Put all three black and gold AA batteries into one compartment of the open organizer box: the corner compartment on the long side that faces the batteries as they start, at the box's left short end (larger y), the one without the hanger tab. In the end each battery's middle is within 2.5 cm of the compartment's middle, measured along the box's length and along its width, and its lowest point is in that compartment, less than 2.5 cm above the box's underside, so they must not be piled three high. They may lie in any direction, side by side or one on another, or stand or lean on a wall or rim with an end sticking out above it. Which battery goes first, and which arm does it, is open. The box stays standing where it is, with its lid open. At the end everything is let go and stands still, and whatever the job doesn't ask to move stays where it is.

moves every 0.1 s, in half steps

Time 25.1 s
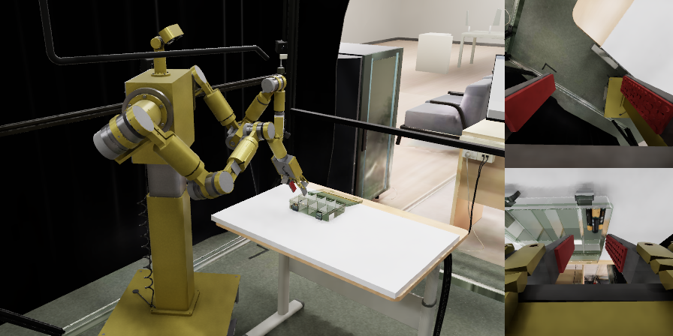C520 R548693718537584540426501567051e474647625 L530688803501600501490501401085e486658818

R495466492500500500517
R498484496502500500506e511490487
R500496500e509494489
hold
hold
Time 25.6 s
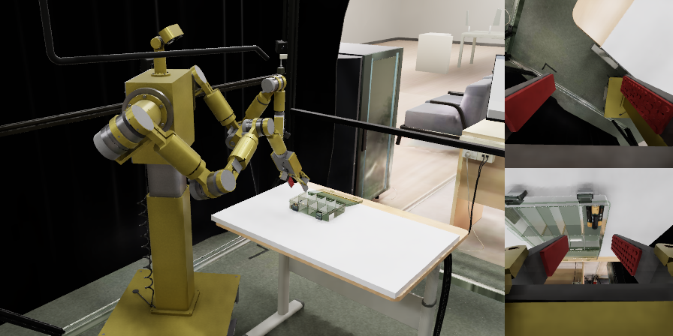C520 R548690717537583541426500567061e476646623 L530688803501600501490501401085e486658818

hold
hold
hold
hold
hold
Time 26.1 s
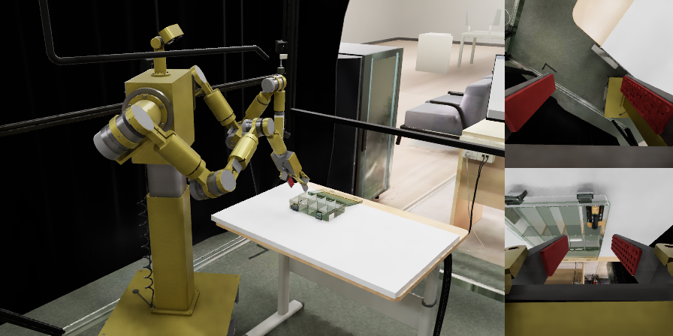C520 R548690717537583541426500567061e476646623 L530688803501600501490501401085e486658818

hold
hold
hold
hold
hold
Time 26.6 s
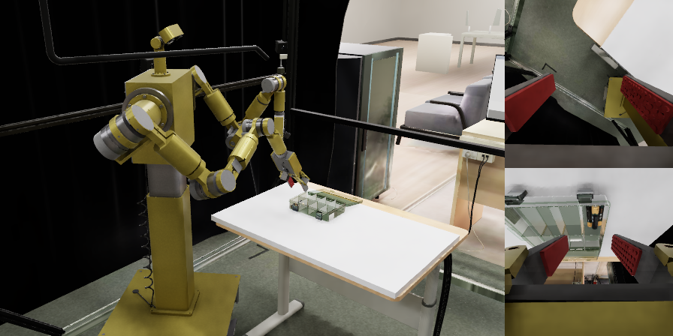C520 R548690717537583541426500567061e476646623 L530688803501600501490501401085e486658818

done
